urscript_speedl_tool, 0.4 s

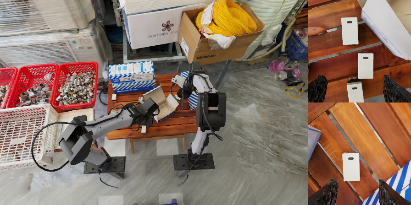R 153 906 551, -28 94 21, 53 -3 85, 45. L -59 896 383, 8 93 36, 98 -2 -18, 61. Camera 983, -1 88 48, 100 1 0

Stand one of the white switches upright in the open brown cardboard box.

speedl(in_tool([0.000, 0.002, 0.012, 0.01, 0.00, -0.05]), a=5) # right
rq_move(132) # right
speedl(in_tool([-0.005, 0.007, 0.012, 0.00, 0.00, 0.00]), a=5) # left
rq_move(92) # left
